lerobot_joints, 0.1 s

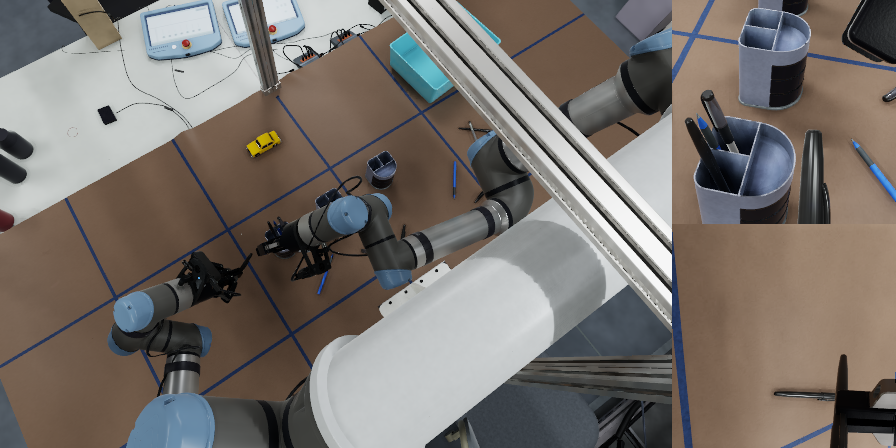R joints 17 -19 76 -63 86 -92, 386 322 293, 34 59 -73, 2 77 63, 36. L joints -59 -86 -98 -173 -145 -6, 396 422 222, 4 -66 -75, -99 -13 6, 9. Camera 61 329 1361, 25 -17 -95, -56 -83 0
{"right_j1.pos": 16.7, "right_j2.pos": -19.0, "right_j3.pos": 76.0, "right_j4.pos": -63.0, "right_j5.pos": 85.9, "right_j6.pos": -92.1, "right_grip.pos": 41, "left_j1.pos": -59.2, "left_j2.pos": -86.0, "left_j3.pos": -98.1, "left_j4.pos": -173.1, "left_j5.pos": -144.7, "left_j6.pos": -6.2, "left_grip.pos": 10}

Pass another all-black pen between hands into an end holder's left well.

{"right_j1.pos": 15.6, "right_j2.pos": -20.4, "right_j3.pos": 76.3, "right_j4.pos": -56.2, "right_j5.pos": 84.3, "right_j6.pos": -91.0, "right_grip.pos": 40, "left_j1.pos": -60.7, "left_j2.pos": -89.6, "left_j3.pos": -95.0, "left_j4.pos": -179.2, "left_j5.pos": -149.4, "left_j6.pos": -3.4, "left_grip.pos": 0}
